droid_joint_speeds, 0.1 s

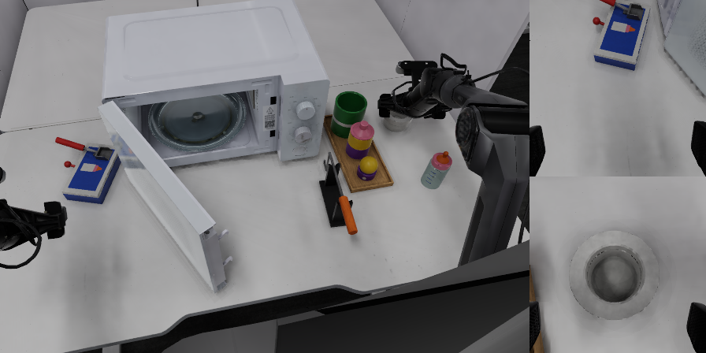R joints -16 119 -86 0 28 0, 504 -444 79, 50 -14 -86, -25 -97 1, 99. L joints 20 59 -39 -26 40 41, 269 349 220, 66 -4 -75, -6 -100 0, 100. Camera -142 37 796, 58 -12 -80, -19 -98 0

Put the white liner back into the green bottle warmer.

[0.00, -0.02, 0.06, 0.00, -0.07, 0.02, 0.00, 0.00, 0.00, 0.00, 0.00, 0.00, 0.00, 0.00]
